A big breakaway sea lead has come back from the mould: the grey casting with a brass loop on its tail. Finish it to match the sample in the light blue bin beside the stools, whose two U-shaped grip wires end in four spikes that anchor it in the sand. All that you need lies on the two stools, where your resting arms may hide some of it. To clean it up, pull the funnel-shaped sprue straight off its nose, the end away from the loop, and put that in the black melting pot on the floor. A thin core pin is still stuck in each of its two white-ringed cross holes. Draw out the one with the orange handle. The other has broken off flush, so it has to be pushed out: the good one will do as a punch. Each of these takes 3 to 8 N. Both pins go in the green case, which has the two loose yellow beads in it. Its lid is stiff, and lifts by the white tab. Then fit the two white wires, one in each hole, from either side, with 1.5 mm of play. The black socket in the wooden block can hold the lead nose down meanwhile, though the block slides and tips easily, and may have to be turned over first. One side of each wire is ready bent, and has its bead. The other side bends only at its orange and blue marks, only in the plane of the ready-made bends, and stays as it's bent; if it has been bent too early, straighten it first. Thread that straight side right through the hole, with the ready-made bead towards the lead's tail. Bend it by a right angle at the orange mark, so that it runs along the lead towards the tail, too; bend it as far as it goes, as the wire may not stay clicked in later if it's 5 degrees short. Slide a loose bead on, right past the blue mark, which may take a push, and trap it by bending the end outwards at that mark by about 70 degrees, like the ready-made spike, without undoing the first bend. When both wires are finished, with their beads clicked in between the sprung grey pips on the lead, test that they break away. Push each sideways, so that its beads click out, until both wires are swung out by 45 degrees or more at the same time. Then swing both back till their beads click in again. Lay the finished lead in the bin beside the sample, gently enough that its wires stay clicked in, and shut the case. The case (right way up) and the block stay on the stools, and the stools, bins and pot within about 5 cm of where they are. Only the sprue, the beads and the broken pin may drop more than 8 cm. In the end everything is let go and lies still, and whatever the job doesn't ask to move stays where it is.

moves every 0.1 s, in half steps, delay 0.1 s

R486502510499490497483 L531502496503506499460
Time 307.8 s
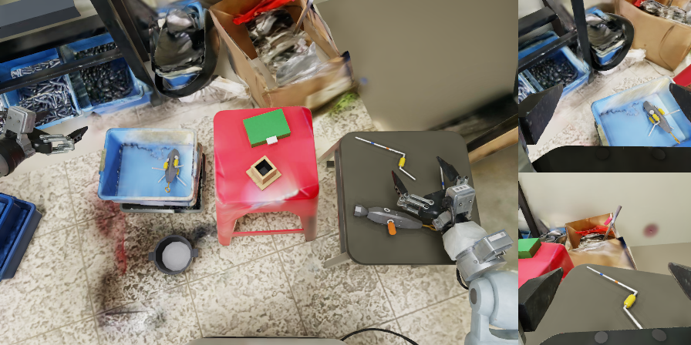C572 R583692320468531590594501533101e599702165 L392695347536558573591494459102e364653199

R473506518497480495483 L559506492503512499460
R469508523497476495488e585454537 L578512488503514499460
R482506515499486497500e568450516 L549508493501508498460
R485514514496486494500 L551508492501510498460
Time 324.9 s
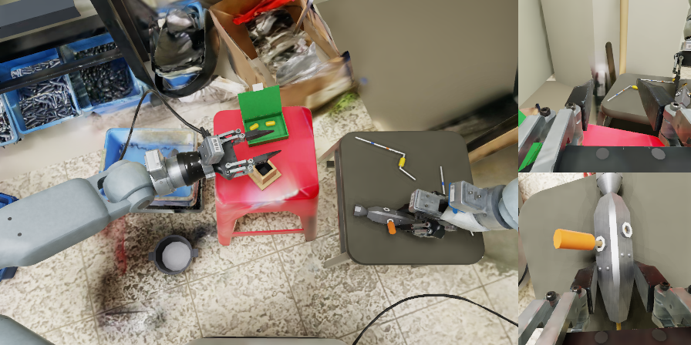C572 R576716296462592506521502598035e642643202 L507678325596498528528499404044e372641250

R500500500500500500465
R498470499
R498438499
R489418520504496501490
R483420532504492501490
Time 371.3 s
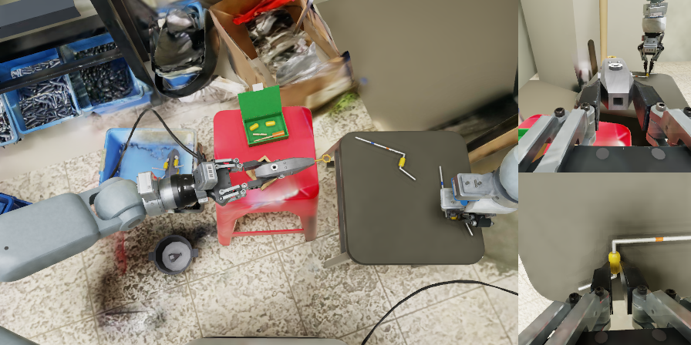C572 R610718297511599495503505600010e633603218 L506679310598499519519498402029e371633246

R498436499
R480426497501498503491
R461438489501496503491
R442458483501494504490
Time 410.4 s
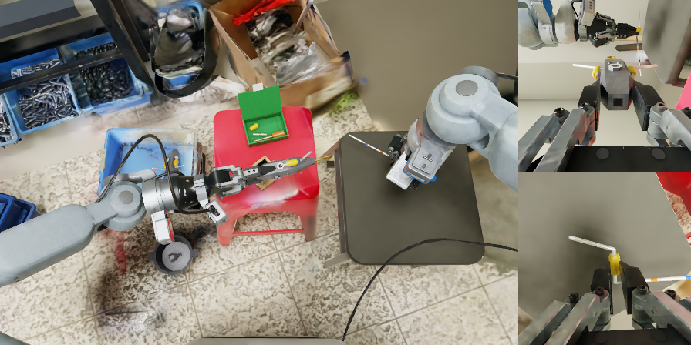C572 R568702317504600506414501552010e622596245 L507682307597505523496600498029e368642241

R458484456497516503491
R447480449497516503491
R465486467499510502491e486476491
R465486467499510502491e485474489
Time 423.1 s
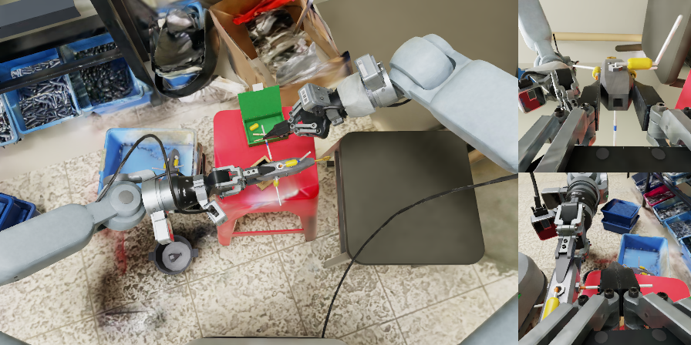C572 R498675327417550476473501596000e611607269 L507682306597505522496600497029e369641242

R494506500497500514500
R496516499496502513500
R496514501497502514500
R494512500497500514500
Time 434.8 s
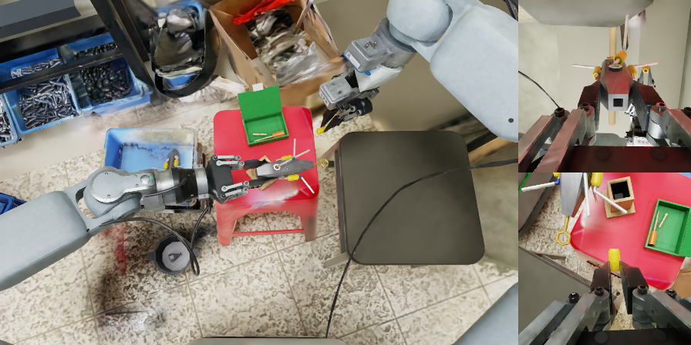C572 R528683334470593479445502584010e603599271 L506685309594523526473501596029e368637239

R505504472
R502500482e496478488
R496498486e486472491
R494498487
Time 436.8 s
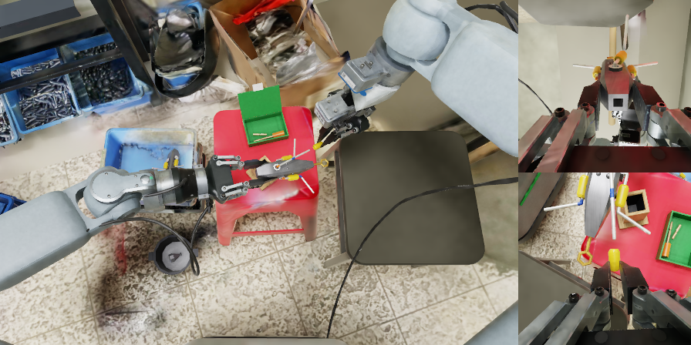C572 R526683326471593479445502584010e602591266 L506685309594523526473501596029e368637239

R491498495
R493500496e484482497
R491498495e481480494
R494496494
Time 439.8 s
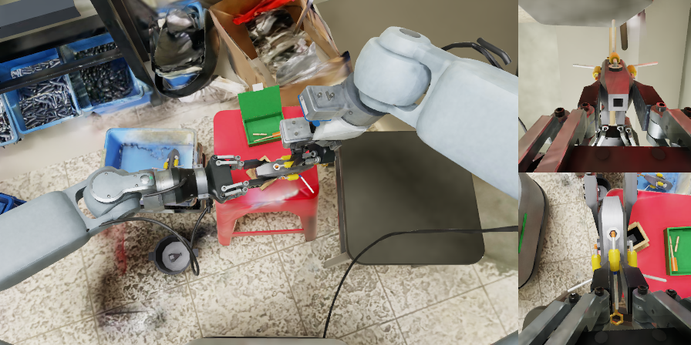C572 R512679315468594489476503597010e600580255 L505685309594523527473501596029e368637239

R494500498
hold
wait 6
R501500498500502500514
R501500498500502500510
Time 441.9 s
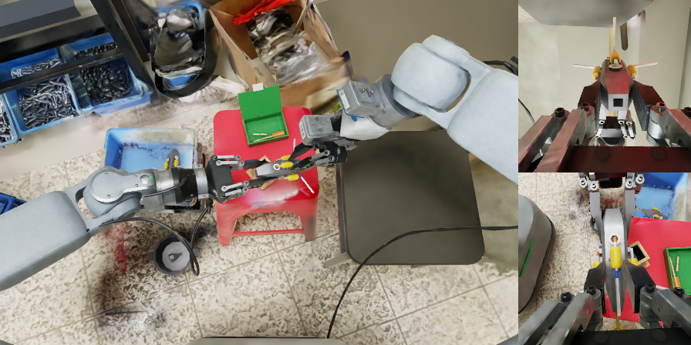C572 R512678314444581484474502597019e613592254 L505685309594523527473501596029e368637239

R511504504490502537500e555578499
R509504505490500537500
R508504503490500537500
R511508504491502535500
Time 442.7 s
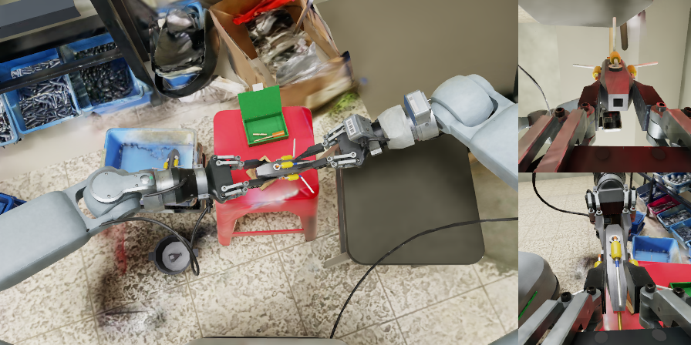C572 R515678315411539475473501596019e626617256 L505685309594523527473501596029e368637239

R511510506490502537500
R511512504491500535500
R507512504494500519481
R501510503499500504481
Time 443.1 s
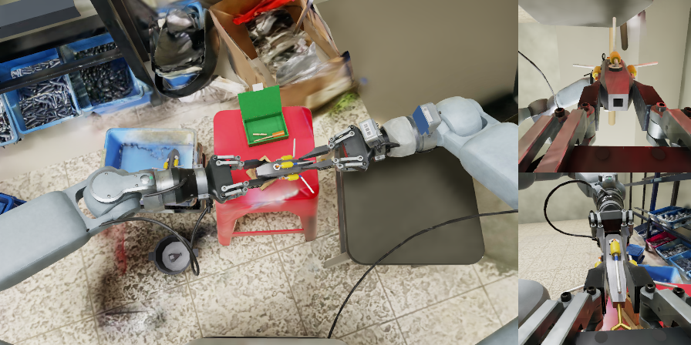C572 R518679315405514474474500596015e628629259 L505685309594523527473501596029e368637239

R499498502502500501489e503508497
hold
hold
hold
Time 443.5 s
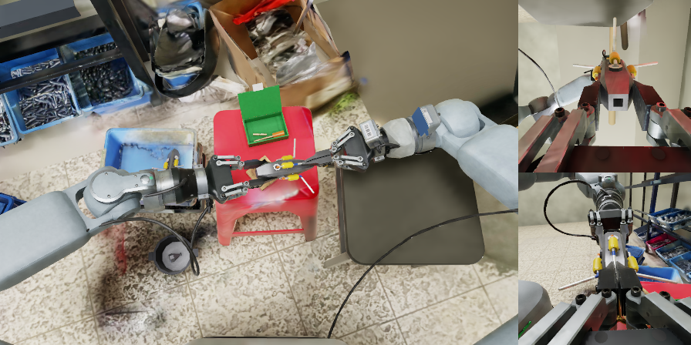C572 R518680316404514474474500596003e628630259 L506684309594523526473500596029e368637239

R499498502503500484498
R502496501506500468498
R502490501510500463498
R503492499510500463498
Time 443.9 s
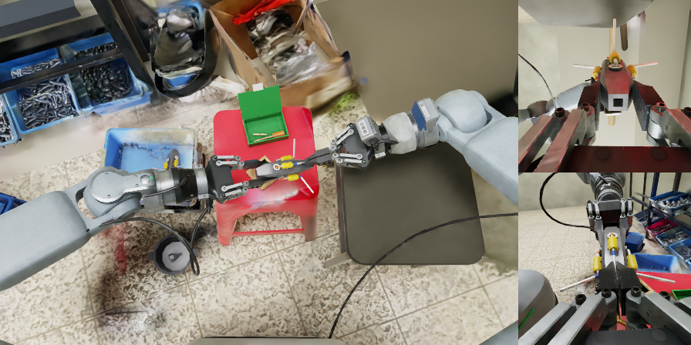C572 R518679316407528474474501596003e628625257 L505685309594523527473501596029e368637239

R501492498510500463498
R500492500511500461498
R500494500511498461498e492464491
R498494499511498461498e489466496
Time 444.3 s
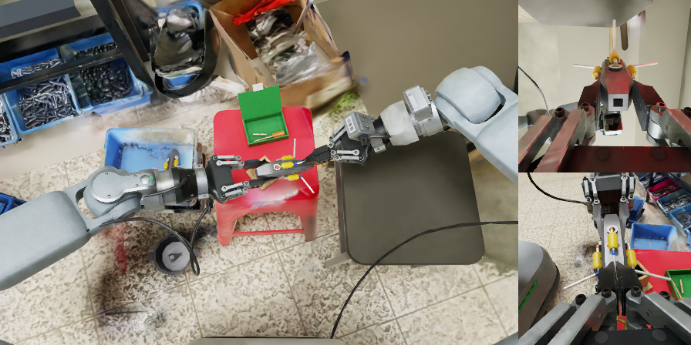C572 R518678316419553477474502597003e627616254 L506685309594523527473501596029e368637239

R498492499510500463498
R498492499511500461498
R498494499511498461498
R498494499511498461498
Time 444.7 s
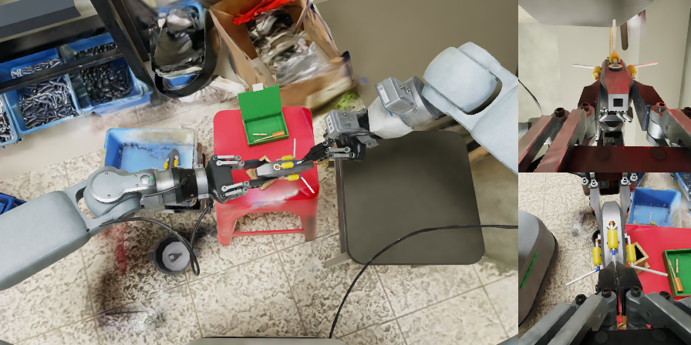C572 R517678316436575481475503597003e623607254 L506685309594523526473500596029e368637239

R496494499511498461498
R496494499511498461498
R497494497511498461498e448444512
R497494497510500463498e440440510
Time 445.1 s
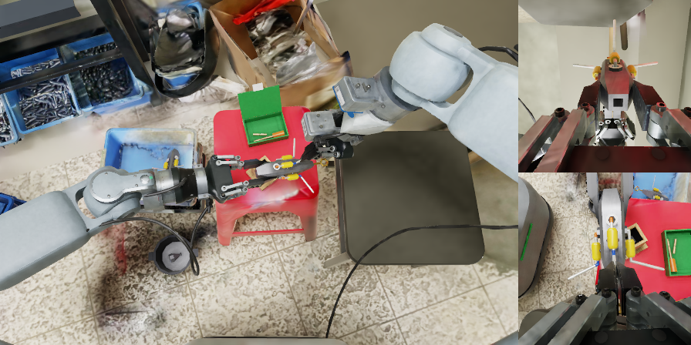C572 R517677316459590487475503597003e613595256 L505685309594523527473500596029e368637239

R497494497508500463498
R497496497509498461498
R496496499506498477514
R498498499502498494514e477478494
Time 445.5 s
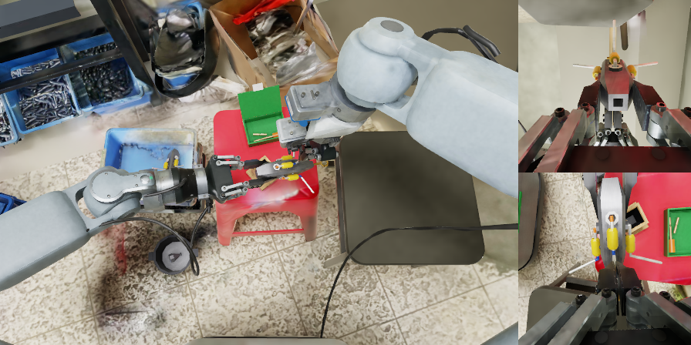C572 R516677316484598493476503597004e601584258 L505685309594523527473501596029e368637239

R501498498500500500511e492488493
R503500503
hold
hold
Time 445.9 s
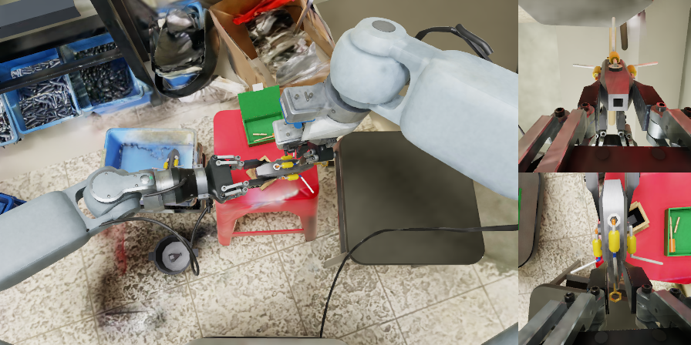C572 R516676315485599493475503597015e598581257 L505685309594523527473501596029e368637239

hold
R508476503
R512450502
R512432508
R514432509e479462461
R508458507e480468472
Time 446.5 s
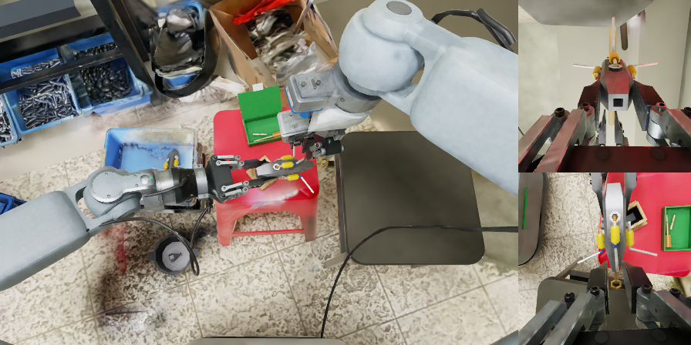C572 R518667315485599492475504597015e598579254 L505685309594523527473501596029e368637239

R506486506
hold
hold
hold
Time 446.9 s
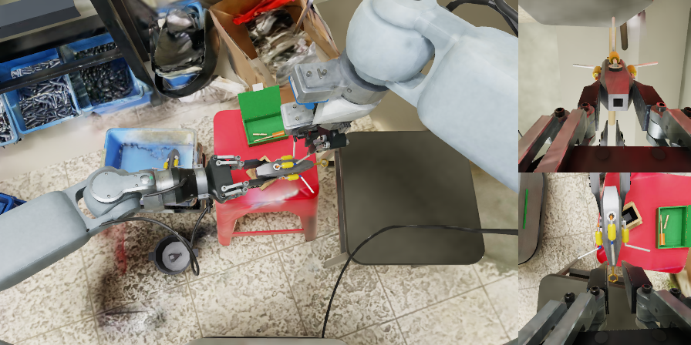C572 R519664316485599493475503597015e596576252 L505685309594523527473501596029e368637239

R497504528499500502500
R493510559
R496508549499502502500
R498506525 L500500500466492493490
R498504512e478486497 L500500500432484484490
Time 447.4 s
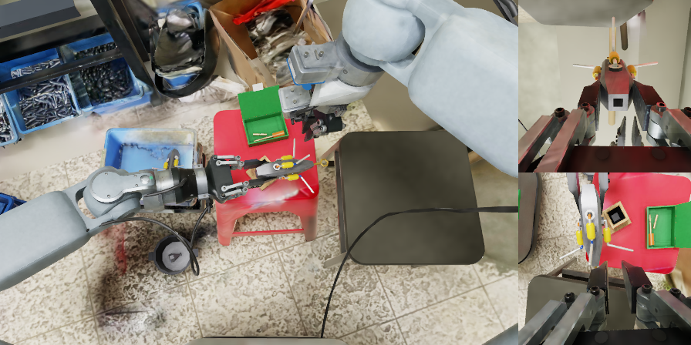C572 R518665324484598493476503597015e592577256 L505685309594523527471506596029e368637239

R497508509e472482497 L501500498422484482490
R502504513 L499500497422484482490
R500504513 L498500499422482480490
R497506509 L498500499422482480490
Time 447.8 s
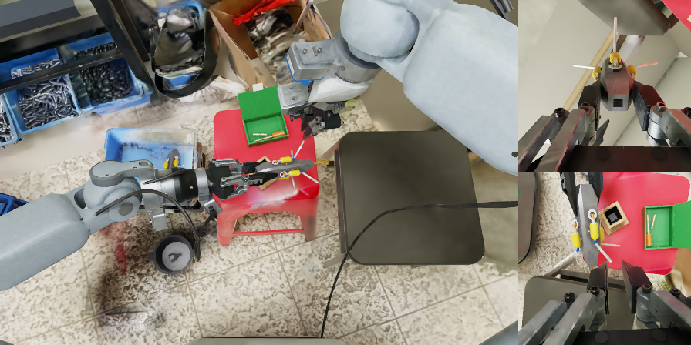C572 R517666325484598493476503597015e589575256 L506684308593525525465560572029e368637239

R495508509 L499500497422484482490
R495508509e480492502 L501498498422484480490
R497508509e480492502 L500496500424484481490
R501506511 L501500498422484482490
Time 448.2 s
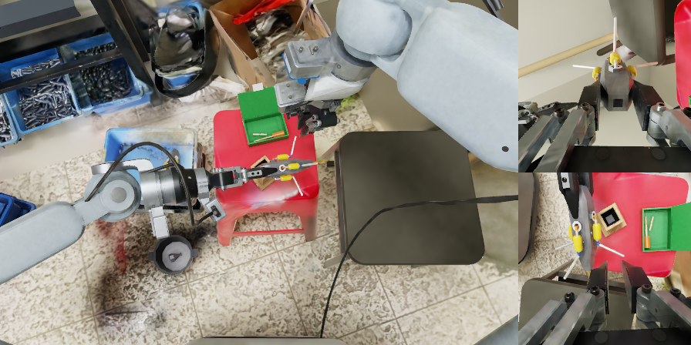C572 R516668327484598493476503597015e587575258 L506682307594526522470593520029e368637238

R495522509 L501500498455490489490
R491538501 L499500497491498497490
R492544493 L499498497
R496526494
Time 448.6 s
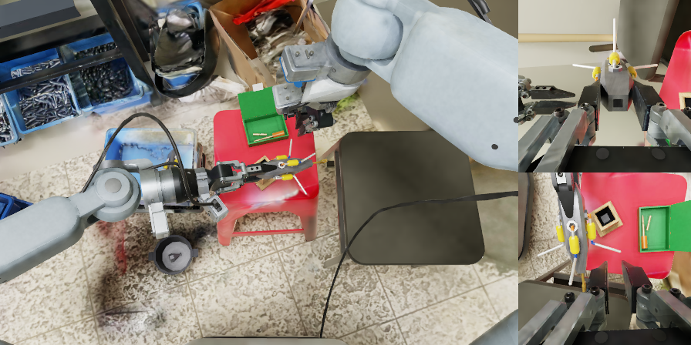C572 R515673328483598494476502597015e586575259 L507682307594526521475597492029e368637239

R495522496
R494522498
R496524494
R497520497
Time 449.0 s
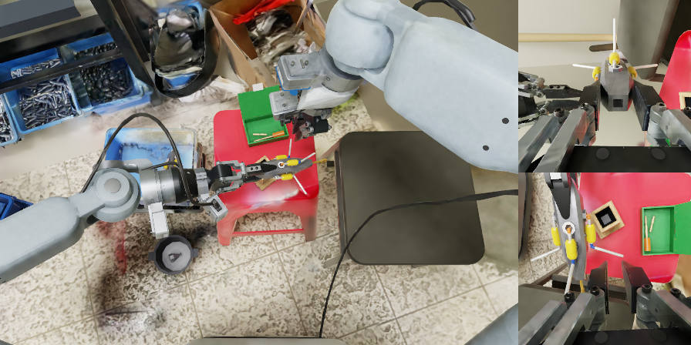C572 R514677328484598494476502597015e585576261 L506682307594526521475597492029e368637238

R497518497
R497516497
R497516497
R497516497
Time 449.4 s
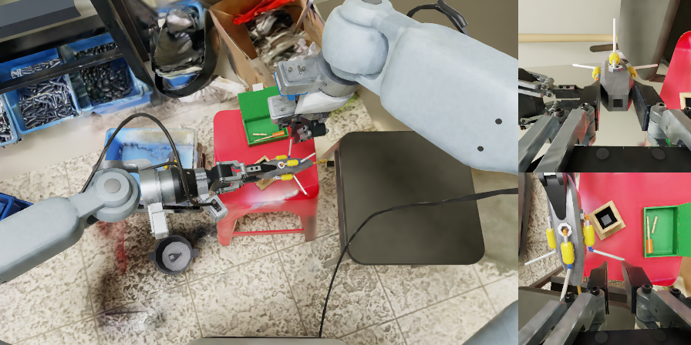C572 R513680328484598494476502597015e585577262 L506682307594525521476597492029e368637238

R499510497
R501504498
hold
hold
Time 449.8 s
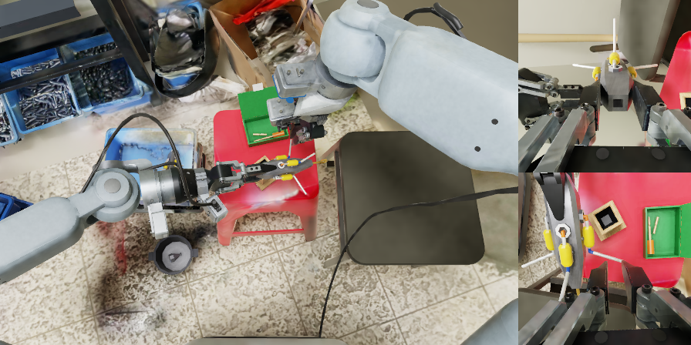C572 R513681328484598493476502597015e585578263 L506682307594525521476597492029e368637238

R496514499
R492524497
R491530495
R491528497
R489528496497498501500
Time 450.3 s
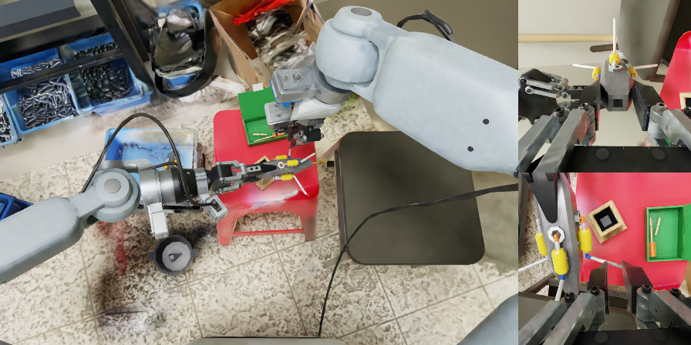C572 R512685328484598494476502597015e585579264 L506682307594526521476597492029e368637238

R489530494
R503480497 L502496501
R520424498
R527392509
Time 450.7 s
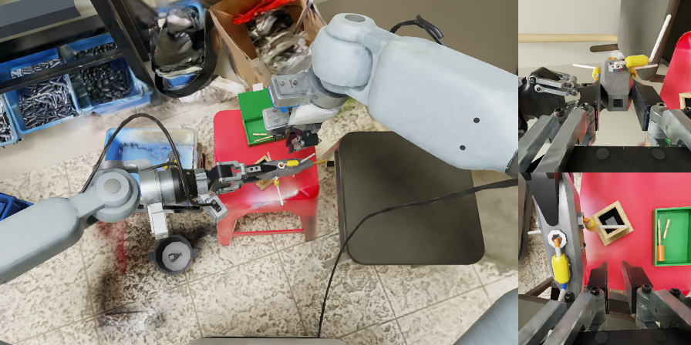C572 R512686326484598491475505597015e584579265 L506682307594525521476597492029e368637238

R528392511e525482462
R522422505e520490471
R513448500
R516474478
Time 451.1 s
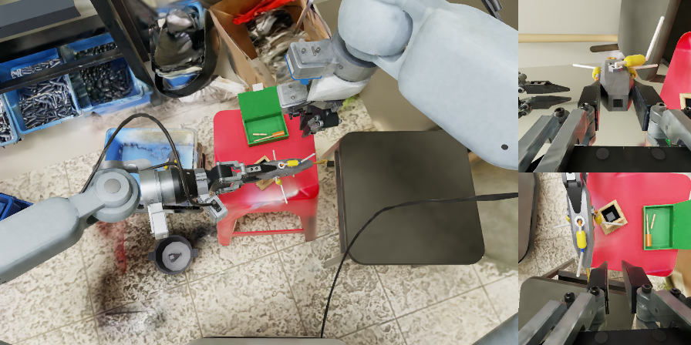C572 R517669327484598492475504597015e588576258 L506682307594525521476597492029e368637238

R522486465
R523500457
R520506460
R511512474
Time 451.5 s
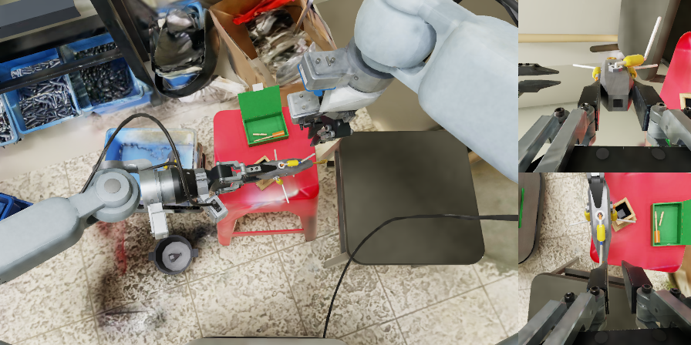C572 R521667320483598492475503597015e593574252 L506682307594525521476597492029e368637238

R503514486e496490488
R496536494e491496501
R491554495
R490540505
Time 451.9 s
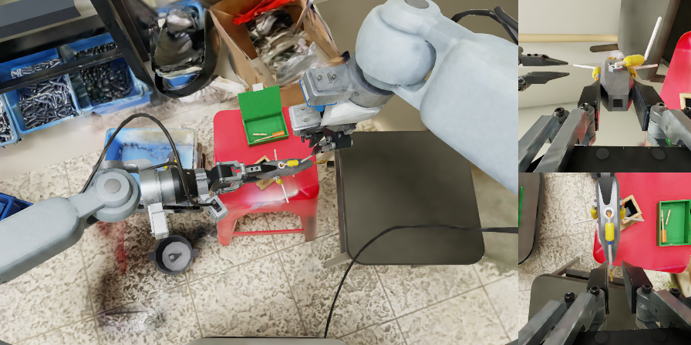C572 R521671318483598493475502597015e593574251 L506682307594525521476597492029e368637238

R490516518
R487498534
R483496532
R480494529
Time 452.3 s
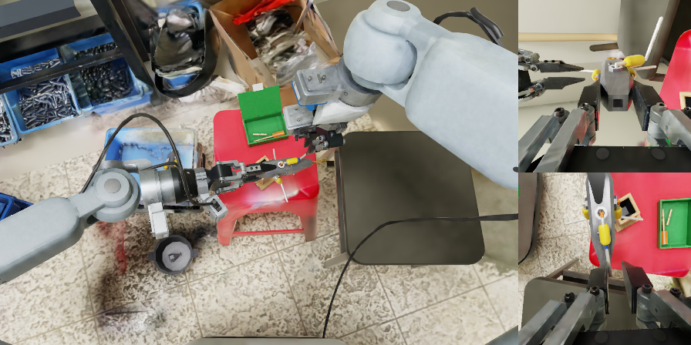C572 R519675321484598492475504597016e590575255 L506682307594526522476597492029e368637238

R480494523 L501500496
R484496516
R485496512
R484496509
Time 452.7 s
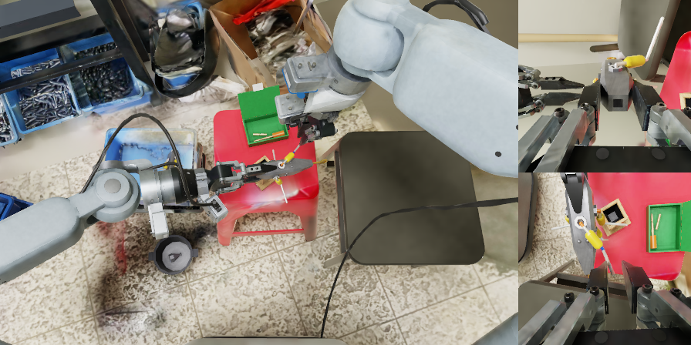C572 R516675326484598492475503597016e587575258 L507682307594525521476597492029e368637238

R485496508
R485496508
R487496506
R491496503
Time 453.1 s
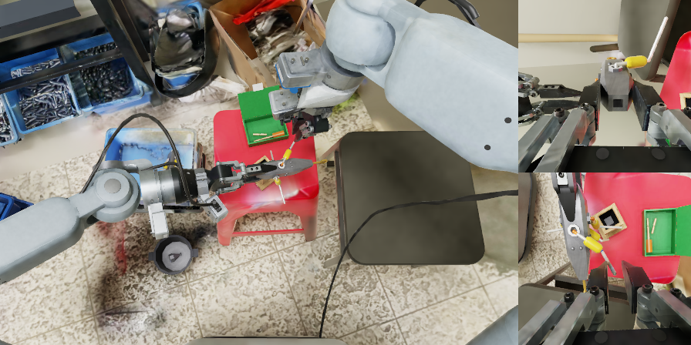C572 R514674327483598492475503597016e585575260 L507682307594525521476597492029e368637238

R496498501
hold
hold
hold
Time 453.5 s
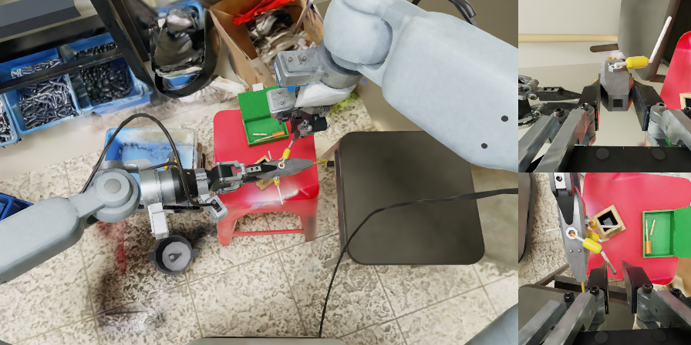C572 R513674327483598492475503597016e584575260 L507682307594525521476597492029e368637238

hold
hold
hold
hold
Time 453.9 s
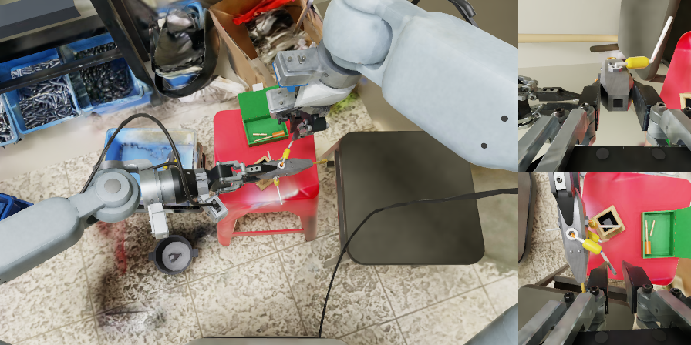C572 R513674327483598492475503597016e584576260 L507682307594525521476597492029e368637238

hold
hold
hold
hold
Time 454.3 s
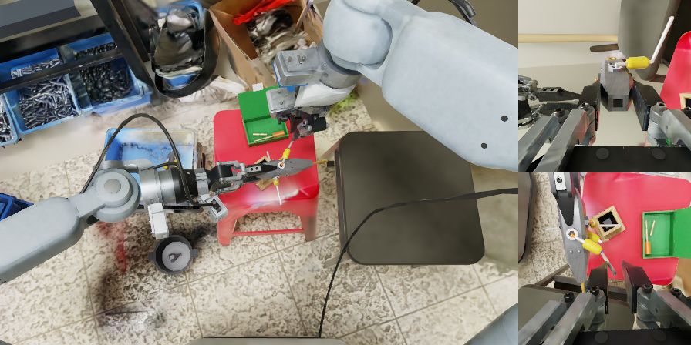C572 R513674327483598492475503597016e584576260 L507682307594525521476597492029e368637238

hold
hold
hold
R507500485
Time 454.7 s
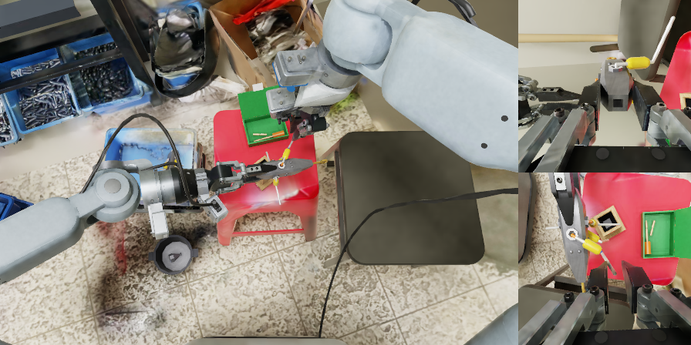C572 R513674327483598492475503597016e585575260 L507682307594525521476597492029e368637238

R513500473
R522500472
R529504476
R531504477
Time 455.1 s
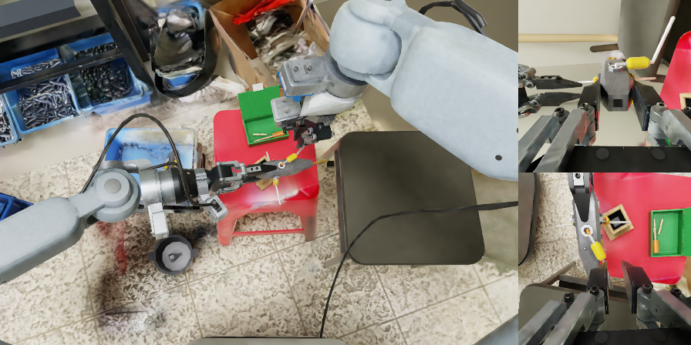C572 R515674323483598492475504597016e588575257 L507682307594525521476597492029e368637238

R525504475
R518502477
R516502478
R513502479
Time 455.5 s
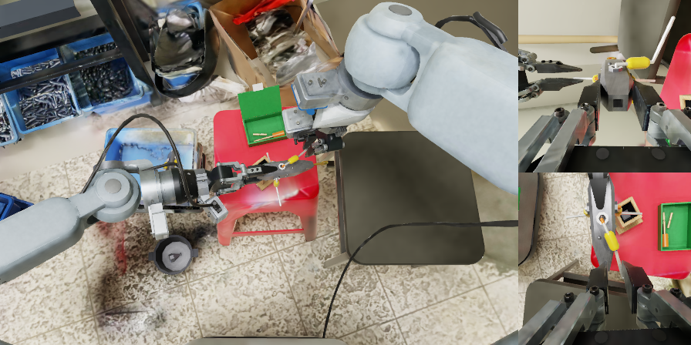C572 R519675319483598492475503597016e592575253 L507682306595525520476597492029e368637238

R511502478 L499500504
R508492496
R504484512e487490494
R508460515e490486486
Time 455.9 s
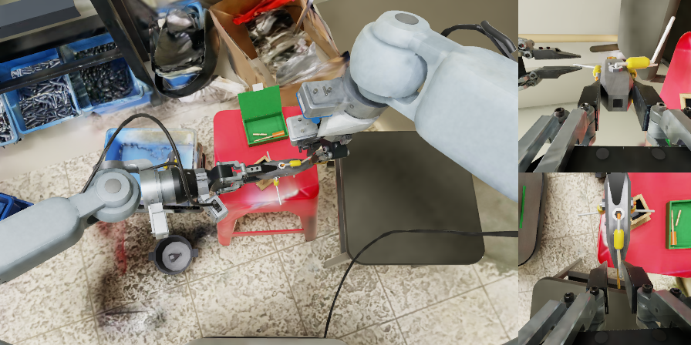C572 R521674316483598492475504597016e594574251 L507682307594525521476597493029e368637238

R513444511
R511452510
R503476503504500499510 L500500500473494493490
R498492493503500499510 L500500500443488487490
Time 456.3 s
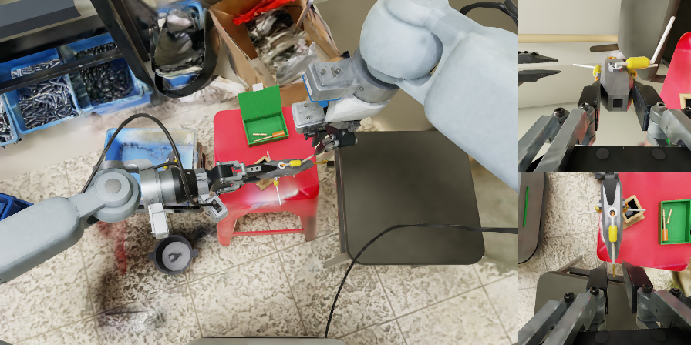C572 R522666317483598492475504597017e592572248 L507682307594525521477597488029e368636238

R496498486500500500507 L501500496435488485490
R494500485 L501498496435488485490
R496500486 L501500496435486485490
R496498486e493488483 L501500498435486485490
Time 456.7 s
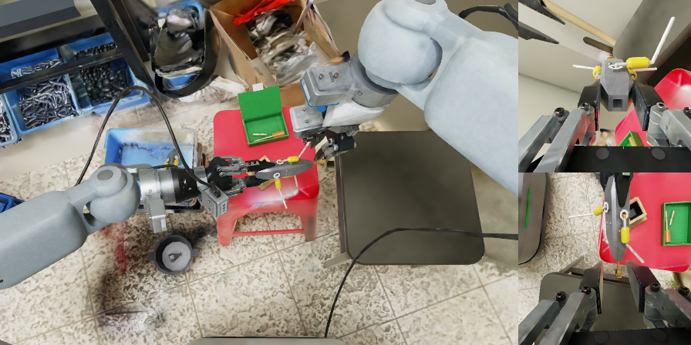C572 R521666315484598492475504597025e592571247 L506680308595524520491581442029e368636239

R496498488e491486482 L501502496435488485490
R497500489 L503500497435488485490
R498500487 L503500499435486485490
R496500486 L501500498435486485490
